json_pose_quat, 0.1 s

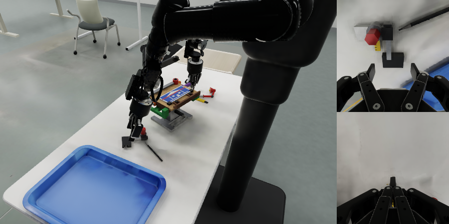R 354 -150 39, 4 -1 -100, -9 -100 1, 0. L 405 292 52, 27 24 -93, -68 73 -1, 72. Camera -76 807 677, 41 -69 -60, -86 -52 1
{"right": {"position": [0.354, -0.150, 0.039], "rotation": [0.004, 0.999, -0.043, 0.022], "gripper": 0.000}, "left": {"position": [0.405, 0.292, 0.052], "rotation": [0.171, -0.361, 0.915, 0.062], "gripper": 0.072}}

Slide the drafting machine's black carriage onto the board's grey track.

{"right": {"position": [0.353, -0.143, 0.021], "rotation": [0.004, 0.999, -0.042, 0.021]}, "left": {"position": [0.411, 0.298, 0.027], "rotation": [0.169, -0.360, 0.915, 0.063], "gripper": 0.071}}
